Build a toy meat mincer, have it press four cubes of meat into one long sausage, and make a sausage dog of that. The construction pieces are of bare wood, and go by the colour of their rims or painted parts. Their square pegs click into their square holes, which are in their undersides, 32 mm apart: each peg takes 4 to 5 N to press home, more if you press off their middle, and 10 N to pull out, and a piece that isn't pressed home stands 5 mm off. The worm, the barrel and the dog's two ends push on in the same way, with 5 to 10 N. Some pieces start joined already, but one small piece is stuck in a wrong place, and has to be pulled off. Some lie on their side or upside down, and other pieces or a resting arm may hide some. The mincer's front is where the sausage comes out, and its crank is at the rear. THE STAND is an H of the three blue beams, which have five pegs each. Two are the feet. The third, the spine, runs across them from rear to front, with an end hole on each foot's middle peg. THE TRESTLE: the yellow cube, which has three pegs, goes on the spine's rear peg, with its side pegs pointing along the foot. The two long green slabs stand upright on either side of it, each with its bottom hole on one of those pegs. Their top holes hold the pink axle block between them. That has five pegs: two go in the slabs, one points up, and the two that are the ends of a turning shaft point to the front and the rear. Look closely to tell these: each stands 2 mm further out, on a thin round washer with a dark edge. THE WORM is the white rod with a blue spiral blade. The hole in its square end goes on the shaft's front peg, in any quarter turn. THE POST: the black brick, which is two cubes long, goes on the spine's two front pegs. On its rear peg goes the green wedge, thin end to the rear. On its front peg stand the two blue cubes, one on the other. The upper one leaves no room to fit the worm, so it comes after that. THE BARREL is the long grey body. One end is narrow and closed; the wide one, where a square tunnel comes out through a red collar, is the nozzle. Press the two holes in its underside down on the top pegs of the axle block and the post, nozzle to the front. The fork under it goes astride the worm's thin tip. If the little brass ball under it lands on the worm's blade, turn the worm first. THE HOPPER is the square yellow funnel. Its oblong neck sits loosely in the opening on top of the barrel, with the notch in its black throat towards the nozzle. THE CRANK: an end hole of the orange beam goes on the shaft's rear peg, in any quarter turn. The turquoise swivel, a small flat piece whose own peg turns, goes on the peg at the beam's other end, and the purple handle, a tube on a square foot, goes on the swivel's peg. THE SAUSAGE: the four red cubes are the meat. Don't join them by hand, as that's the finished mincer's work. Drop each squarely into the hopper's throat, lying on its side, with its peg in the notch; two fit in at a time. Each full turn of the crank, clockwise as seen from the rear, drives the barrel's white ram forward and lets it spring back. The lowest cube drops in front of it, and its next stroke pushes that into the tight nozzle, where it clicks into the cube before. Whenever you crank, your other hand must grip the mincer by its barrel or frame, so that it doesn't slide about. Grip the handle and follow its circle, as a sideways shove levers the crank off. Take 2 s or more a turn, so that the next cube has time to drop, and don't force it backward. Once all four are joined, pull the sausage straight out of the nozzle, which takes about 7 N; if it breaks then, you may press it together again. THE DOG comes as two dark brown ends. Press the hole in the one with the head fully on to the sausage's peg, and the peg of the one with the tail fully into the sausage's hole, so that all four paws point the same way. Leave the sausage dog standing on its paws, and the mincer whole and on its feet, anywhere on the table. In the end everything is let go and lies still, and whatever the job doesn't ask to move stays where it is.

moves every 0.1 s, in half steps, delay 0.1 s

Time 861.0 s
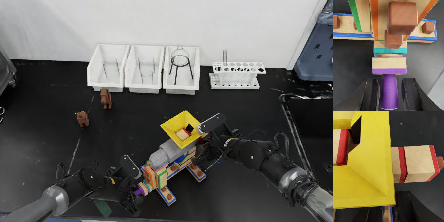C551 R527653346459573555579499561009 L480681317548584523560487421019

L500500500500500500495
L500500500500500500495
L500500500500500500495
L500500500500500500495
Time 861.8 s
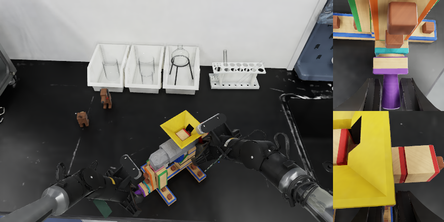C551 R527653346459573555579499561009 L480681317548584523560487421017

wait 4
L489502513
L479502527
L468492544
L461482554
L460466552
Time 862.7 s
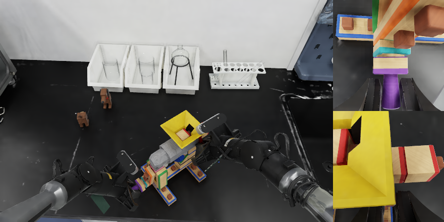C551 R527653346459573555579499561009 L476681322549584523560487421017

L462454548
L468440540
L475428531
L485420519
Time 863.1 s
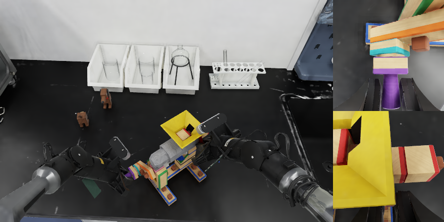C551 R528653346459573555579499561009 L471673329548585522559487421017

L492414510
L504410496
L511408483
L525414469
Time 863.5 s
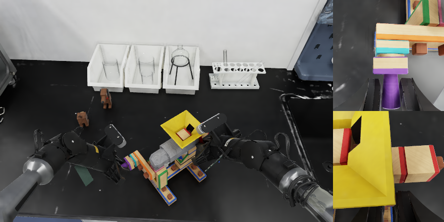C551 R528653346459573555579499561009 L470662330547585522560487421017

L534422458
L544434448
L551446438
L555464431
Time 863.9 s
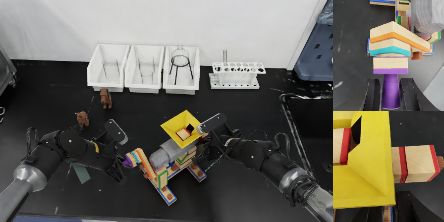C551 R528653346459573555579499561009 L474652324546585525561490422017

L559480427496502496500
L557502427496502496500
L551518434
L541534444
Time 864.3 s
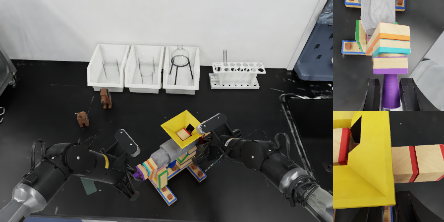C551 R528653346459573555579499561009 L484651312548585522559487421017

L538544452
L528554463
L525560469
L515566479
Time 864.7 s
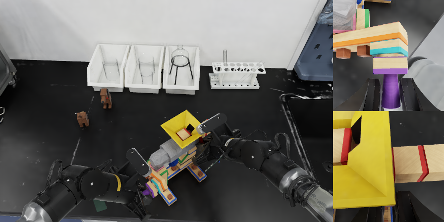C551 R528653346459573555579499561009 L489660306548585523560488421017

L509570488
L500576498
L492580506
L481576519
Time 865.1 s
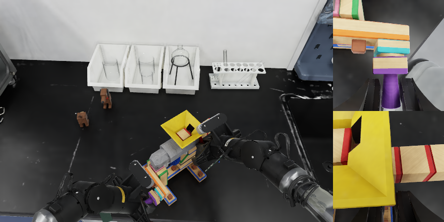C551 R528653346459573555579499561009 L489670305549584524561487422017

L475568527
L479550521
L477536523
L477526523
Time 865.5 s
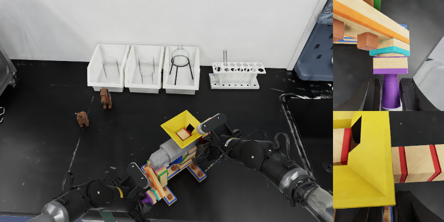C551 R528653346459573555579499561009 L486678310549584524560488421017

L477524523
L481520519
L489514513
L489508513
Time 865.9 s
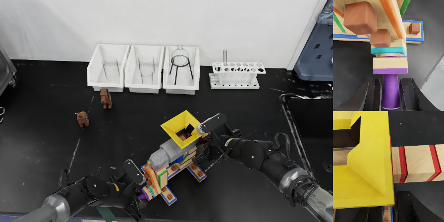C551 R528653346459573555579499561009 L483681314549584525560488421017

L489508513
L489506513
L488504511
L490504510
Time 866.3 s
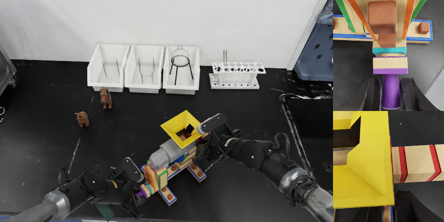C551 R528653346459573555579499561009 L481682316548584525560489421017

L490504508
L494504504
L498502502
hold
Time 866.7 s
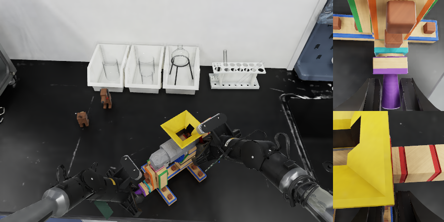C551 R528653346459573555579499561009 L480682317548584525560489421017

hold
L489502513
L477502527
L466492542
L460482550
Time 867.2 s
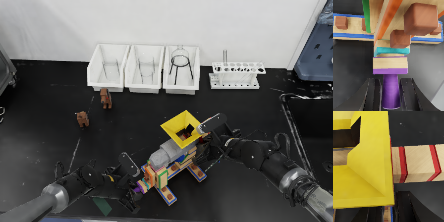C551 R528653346459573555579499561009 L478681320549584524560487421017

L460466550
L462452548
L468438540
L475428531
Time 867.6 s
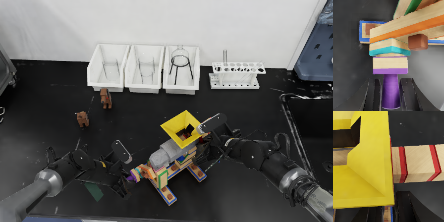C551 R528653346459573555579499561009 L472676328549584522559487420017

L485420519
L492412510
L504408496
L513406485
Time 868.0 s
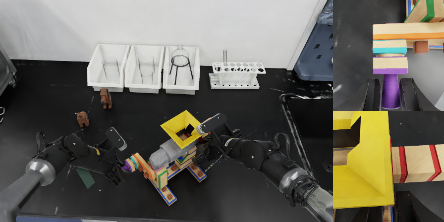C551 R528653346459573555579499561009 L470665330548585521559486421017

L525414471
L534420458
L543434446
L551444438
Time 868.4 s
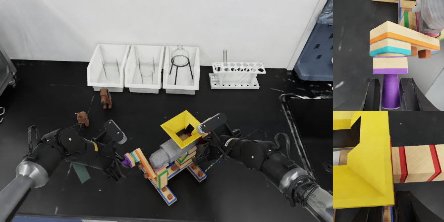C551 R528653346459573555579499561009 L473654326547585524561488422017

L557464431
L559480429
L557502429
L551518434
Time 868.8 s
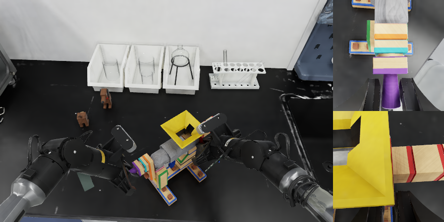C551 R528653346459573555579499561009 L481650315548585522560487421017

L543534444
L538544452
L530554463
L525560469
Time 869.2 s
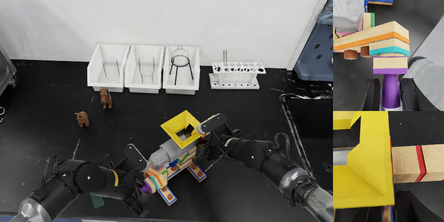C551 R528653346459573555579499561009 L488657307548585522559487421017

L515566481
L509570488
L500576500
L492582508
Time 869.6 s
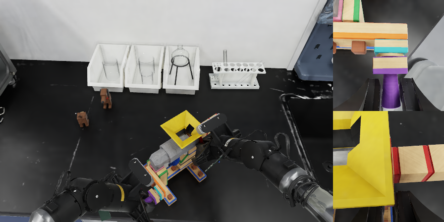C551 R528653346459573555579499561009 L489667305548584524561487422017

L483576521
L475566529
L479548523
L479534523
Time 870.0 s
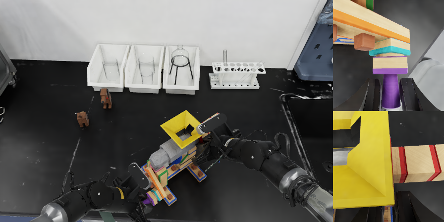C551 R528653346459573555579499561009 L486678309549584523560487421017

L479524523
L477522523
L481518521
L487512513
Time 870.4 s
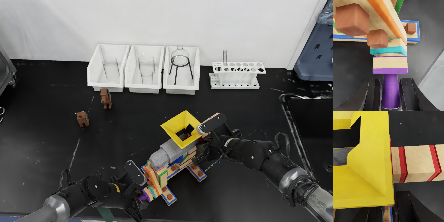C551 R528653346459573555579499561009 L483681313549584524560487421017

L489508513
L491506512
L489506513
L491504512
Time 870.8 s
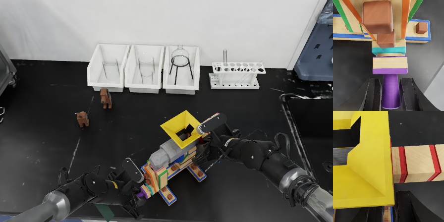C551 R528653346459573555579499561009 L481682315548584524560488421017

L491504512
L490502508
L494502504
hold
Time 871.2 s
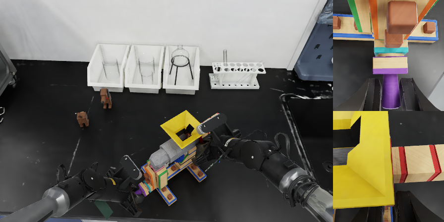C551 R528653346459573555579499561009 L480682317548584524560488421017

hold
hold
R498498500500500500526 L500500500
R498498500500500500526
R498498500500500500518 L500498500498500500524
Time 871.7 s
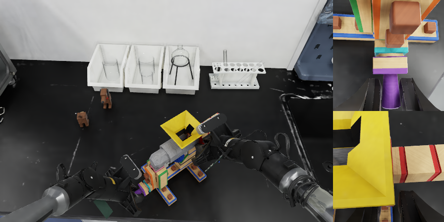C551 R527653346459573555579499561031 L480682317549584524560488421017

L500498500500500500524
R500496498 L498494502500500500513
R502492496 L498490502
R507482486502498500500 L492476500
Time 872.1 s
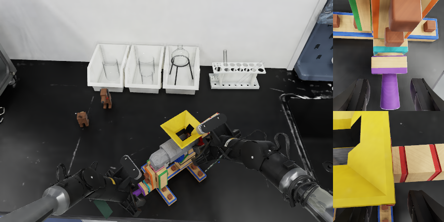C551 R527653346459573555579499561033 L480682317549585522559487421040

R515470475 L488464499504500498500
R528464465504498498500 L480442497506498498500
R540468460504500496500 L474428493508500498500
R555486467509500488500 L478414493512500497500
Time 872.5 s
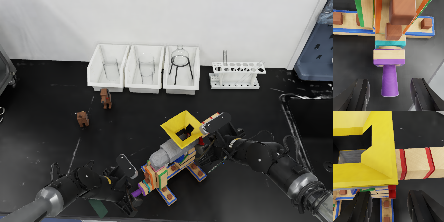C551 R530646342458570557579498561033 L477677315549584522559486421040

R561502475513500481500 L482406493516500497500
R549512486511500481500 L490426496514500497500
R546514496515500481507 L500424502518500497510
R546516502519500481507 L506416504522500497510
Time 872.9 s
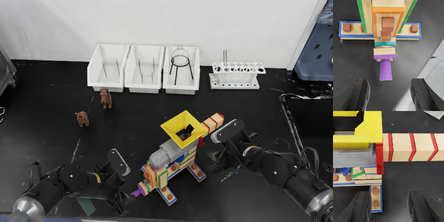C551 R538646338463570562579488561037 L475665313550582526557490419045

R548518504523498477500 L510402508526498495505
R536514504517498483500 L510426506520498495500
R532510506517498481500 L516426509518500495512
R534510508519498479500 L523418513518500495512
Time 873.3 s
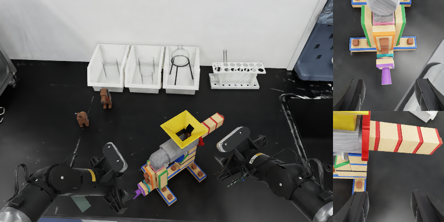C551 R543648338468566568576475560040 L476654313552579533556497418055

R539512510521498477500 L527404515520500495506
R530510509517498483500 L521422513518498495500
R529510511517496481506 L527424519514496497516
R531510513521494477506 L535420524512496497516
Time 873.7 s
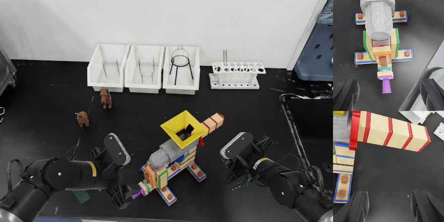C551 R548649338473562574572462558043 L479643314553577536555502416068

R531510513521494477500 L537418528510496498507
R531510515525492473500 L546434542504494502506
R531508517529490469500 L557446551498492504506
R523506515523492477500 L544462544500490502500
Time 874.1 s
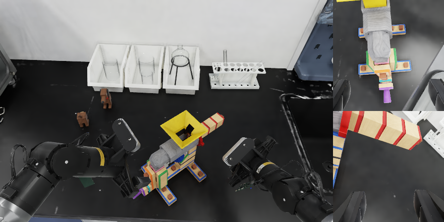C551 R552651340477556580564447556045 L486633319550579536555503416081

R517506515521490477507 L544486550496490504500
R515506515523488477507 L549502558494490506500
R513508513519490479500 L547504554496490506500
R509514514521486477500 L545512552500490506500
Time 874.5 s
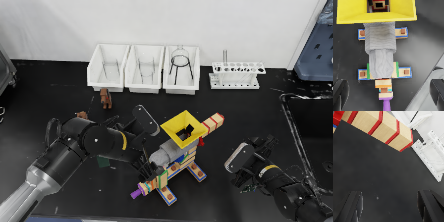C551 R554650341478549585553433552052 L493636325544585530558500418081

R505516514521484477500 L540516548502492504500
R503514512517486479500 L532506539506494500500
R496512510519482477507 L521494527508494498500
R494514508523480477507 L517484521512496495500
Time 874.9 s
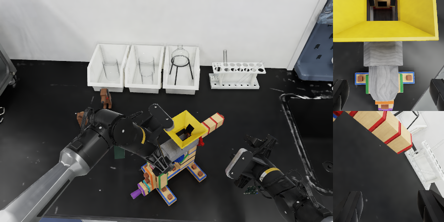C551 R555651343477542588543424548055 L498643330539588526559498420081

R490516506525476475507 L513474519514496493500
R486516505527474475500 L511472518516498493500
R480514501527474475500 L509468518516498493500
R476514499527472477500 L509468518516496493500
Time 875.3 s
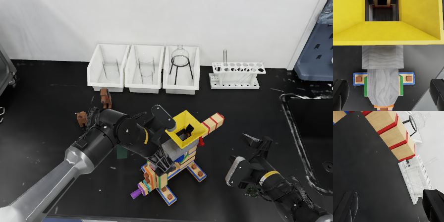C551 R553653343470534589526413542062 L498644330538589526560498420081

R474512497525472481500 L509468518516498493500
R474510497521474485500 L509468516516498493500
R478508497518480489500 L509466516516498493500
R480508497516482491500 L509466516516498493500
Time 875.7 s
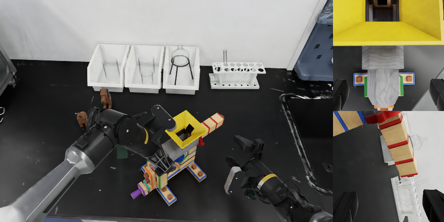C551 R549654343460526588511406533062 L498644330538589526560498420081

R482508499514484493500 L509466516516498493500
R482508499514484495500 L509468516516498493500
R488508499510488498500 L509468516516498493500
R492506498508492498500 L507472514514498493500
